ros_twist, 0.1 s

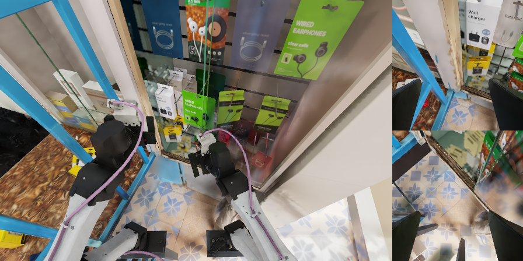R 268 -71 226, 74 43 -51, 47 -88 -5, 87. L 301 146 421, 98 2 -18, 0 -100 -9, 87. Camera -82 -61 866, 62 1 -78, -1 -100 -3

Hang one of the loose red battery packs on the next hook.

right_twist: {linear: {x: 0.046, y: 0.149, z: -0.055}, angular: {x: 0.04, y: -0.07, z: 0.23}}
right_gripper: {position: 0.087}
left_twist: {linear: {x: -0.009, y: 0.004, z: 0.005}, angular: {x: 0.00, y: 0.00, z: 0.00}}
left_gripper: {position: 0.087}
